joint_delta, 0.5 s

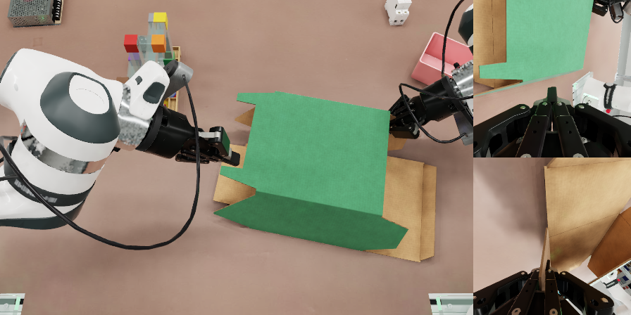R joints 48 20 -41 -139 73 118 60, 410 -330 74, -14 69 -71, -90 21 38, 4. L joints -32 2 -25 -137 -98 153 36, 279 -7 226, -5 -77 -63, -9 -63 77, 0. Camera 20 -6 834, 40 -1 -92, -1 -100 1

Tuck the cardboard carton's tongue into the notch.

R502453479457503580294496 L435660482665357635570500
